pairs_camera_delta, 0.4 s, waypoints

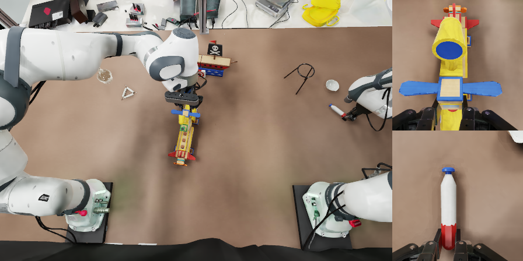R 766 -70 971, 5 32 95, 73 -65 18, 21. L -41 -92 852, -2 56 83, -99 -15 8, 32. Camera 946, -4 -32 -95

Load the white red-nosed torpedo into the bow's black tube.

R: position x=-2 y=-1 z=-11 rotation rx=-0.1 ry=-0.2 rz=+0.2 grip=-21 | L: position x=+0 y=+0 z=+0 grip=-32
